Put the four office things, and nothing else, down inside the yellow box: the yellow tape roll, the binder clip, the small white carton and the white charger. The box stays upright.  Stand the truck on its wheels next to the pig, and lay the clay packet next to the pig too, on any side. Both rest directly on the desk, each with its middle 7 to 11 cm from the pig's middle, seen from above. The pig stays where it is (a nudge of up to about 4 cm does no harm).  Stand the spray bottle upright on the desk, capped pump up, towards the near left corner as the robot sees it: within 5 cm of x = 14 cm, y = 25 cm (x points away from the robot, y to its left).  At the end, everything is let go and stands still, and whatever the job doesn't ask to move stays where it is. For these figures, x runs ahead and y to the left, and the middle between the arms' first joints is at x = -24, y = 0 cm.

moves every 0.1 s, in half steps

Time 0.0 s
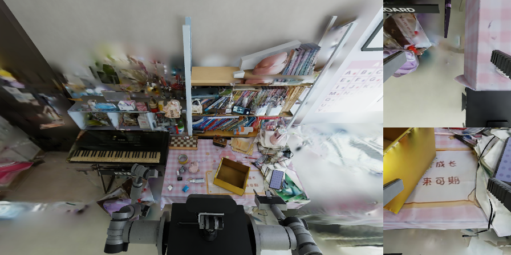C546 R617767353505563578600498495092e624745228 L415766379502595530600499497092e406750323

L530496514501512498500e512496510
R500504497 L606484540507542495500e542488531
R500504497 L688464561512572492500e572474551
R498504499 L729446558518584491500e588462559
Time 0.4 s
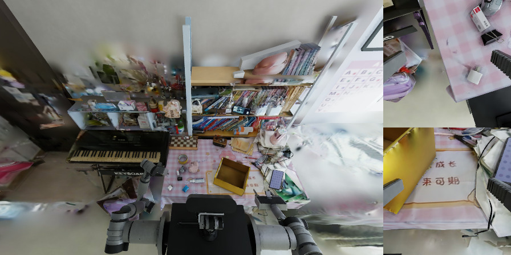C546 R617767353506563578600498495092e624745228 L444761389518593532591497458092e415746329

R500504497 L713436537521576494500e583458550
R500502497 L638452514515550497500e554470531
L553480505506520499500e521488512
L507498501
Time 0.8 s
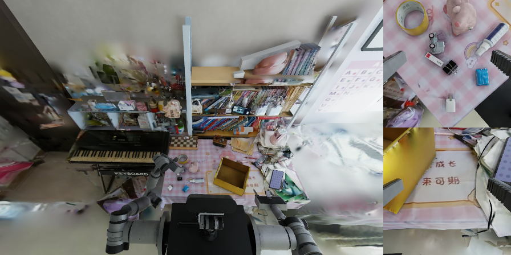C546 R617767353506563578600498495092e624745228 L469752393531589533573500432092e425741335

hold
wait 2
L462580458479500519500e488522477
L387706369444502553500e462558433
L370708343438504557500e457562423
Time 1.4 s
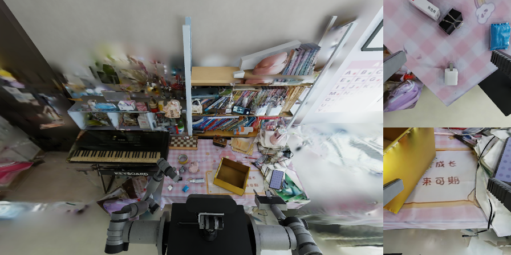C546 R617767353506563578600498495092e624745228 L454779376508599508572500431092e422747329

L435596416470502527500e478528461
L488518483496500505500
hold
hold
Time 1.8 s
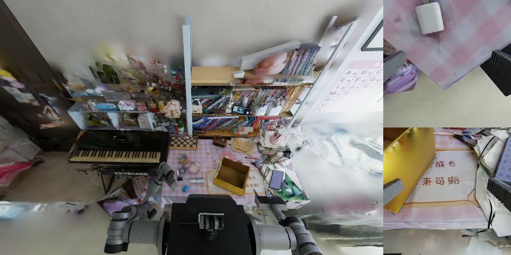C546 R617767353506563578600498495092e624745228 L449786369501600501572500430092e419751324

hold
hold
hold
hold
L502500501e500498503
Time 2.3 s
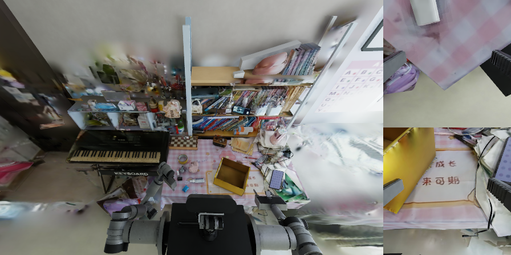C546 R617767353506563578600498495092e624745228 L449786369501600501572500430092e419750324

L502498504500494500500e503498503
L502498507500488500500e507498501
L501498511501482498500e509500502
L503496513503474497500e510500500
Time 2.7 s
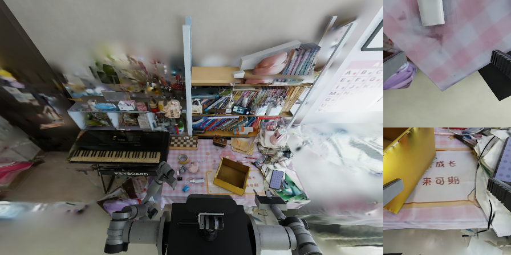C546 R617767353506563578600498495092e624745228 L449786371501600501579500439092e420750324

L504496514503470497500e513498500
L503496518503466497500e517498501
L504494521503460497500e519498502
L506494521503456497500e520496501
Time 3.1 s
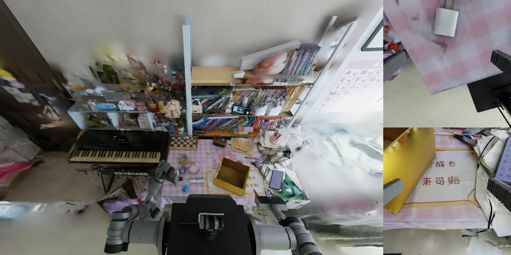C546 R617767353506563578600498495092e624745228 L450785374503600504594499465092e424750324

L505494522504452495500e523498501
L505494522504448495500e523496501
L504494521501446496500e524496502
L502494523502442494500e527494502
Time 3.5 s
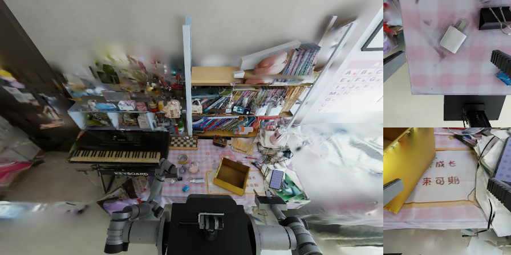C546 R617767353506563578600498495092e624745228 L451784379504600507600496506092e429749324

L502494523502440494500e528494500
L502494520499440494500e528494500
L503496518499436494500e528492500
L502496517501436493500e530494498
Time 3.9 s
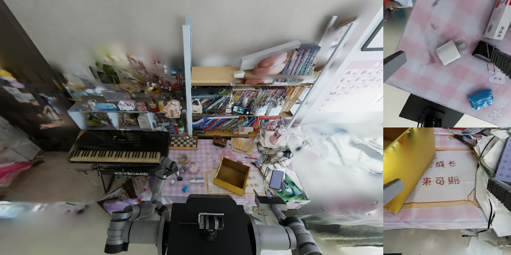C546 R617767353506563578600498495092e624745228 L451783384504599509585492553092e435748324

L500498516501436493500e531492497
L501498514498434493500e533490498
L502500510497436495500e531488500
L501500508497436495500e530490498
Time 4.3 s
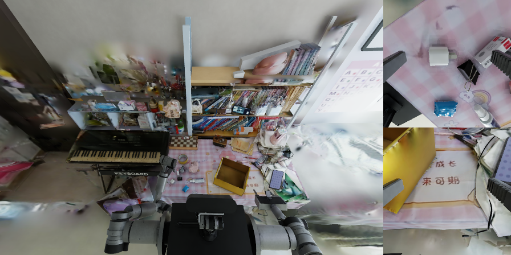C546 R617767353506563578600498495092e624745228 L451783386504599510547490587092e442746323

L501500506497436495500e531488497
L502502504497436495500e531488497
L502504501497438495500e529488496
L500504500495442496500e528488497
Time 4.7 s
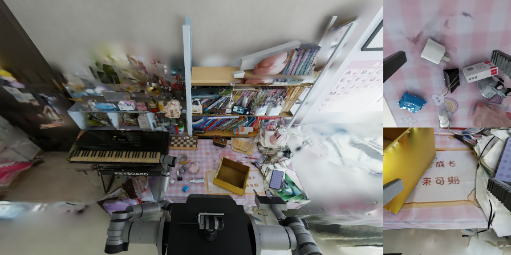C546 R617767353506563578600498495092e624745228 L451783387503600508500492600092e449743323

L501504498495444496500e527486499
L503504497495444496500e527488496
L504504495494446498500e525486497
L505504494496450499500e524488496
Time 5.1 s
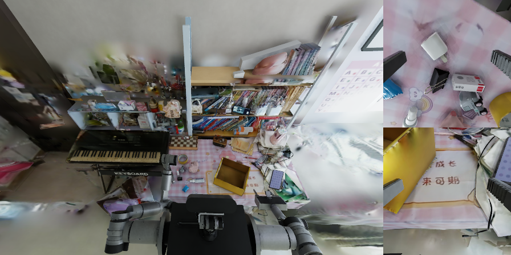C546 R617767353506563578600498495092e624745228 L452784386502600505457496590092e454741322

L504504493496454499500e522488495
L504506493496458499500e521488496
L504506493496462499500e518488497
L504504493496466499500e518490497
